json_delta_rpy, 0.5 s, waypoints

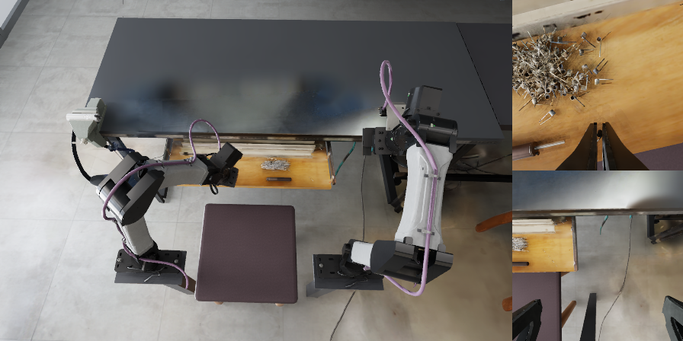R 275 -355 300, 46 -1 -89, 1 -100 2, 90. L 305 91 25, 41 -8 -91, -23 -97 -1, 4. Camera -160 -33 977, 46 2 -89, 3 -100 -1

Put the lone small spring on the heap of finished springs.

{"right": {"position": {"x": 0.0, "y": 0.0, "z": 0.1}}, "left": {"position": {"x": 21.5, "y": 7.2, "z": 28.7}, "rotation": {"roll": -3.0, "pitch": -9.7, "yaw": 0.5}, "grip": 0.00}}
